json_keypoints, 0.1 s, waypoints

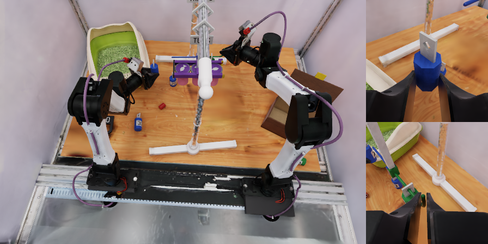R 486 -105 248, 60 80 -11, 80 -60 1, 6. L 448 185 138, 77 -63 4, -63 -77 4, 31. Camera -193 27 921, 46 2 -89, 6 -100 1
{"right": {"points": [414.3, -200.7, 262.0, 475.5, -97.6, 248.3, 496.0, -112.9, 248.6]}, "left": {"points": [355.1, 260.8, 132.7, 431.6, 165.1, 139.0, 464.1, 204.7, 137.0]}}

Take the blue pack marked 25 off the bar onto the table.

{"right": {"points": [414.8, -200.7, 261.9, 478.3, -99.3, 248.3, 494.4, -111.3, 248.6]}, "left": {"points": [343.7, 222.2, 126.6, 436.8, 144.6, 133.1, 455.6, 175.4, 131.3]}}
